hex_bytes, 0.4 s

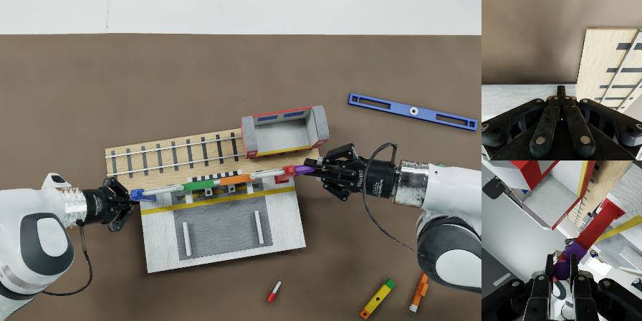R 158 707 94, -91 36 21, 9 66 -74, 19. L -250 837 23, 48 87 10, -17 -2 99, 0. Camera 873, 1 99 15, 100 -1 0

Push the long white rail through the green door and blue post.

81D81C794822823815FFF7B580D82F813801831FFF
